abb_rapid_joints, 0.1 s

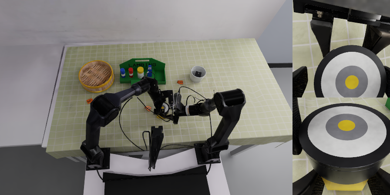R joints 8 105 -22 -74 -56 12, 222 -82 46, 19 85 -50, 98 -22 0, 50. L joints -49 113 -85 -23 58 57, 232 -66 90, -15 -35 -93, -99 10 12, 89. Camera -196 48 991, 48 -2 -88, -5 -100 0
T_ROB_R: MoveAbsJ [8.3,105.4,-21.6,-74.3,-55.8,12.0], vmax, fine, tool0;
T_ROB_R: g_MoveTo 49.9;
T_ROB_L: MoveAbsJ [-49.5,112.9,-85.0,-22.5,57.9,57.1], vmax, fine, tool0;
T_ROB_L: g_MoveTo 89.3;

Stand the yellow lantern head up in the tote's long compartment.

T_ROB_R: g_MoveTo 9.3;
T_ROB_L: MoveAbsJ [-49.6,112.7,-84.9,-22.4,57.8,56.3], vmax, fine, tool0;
T_ROB_L: g_MoveTo 92.7;
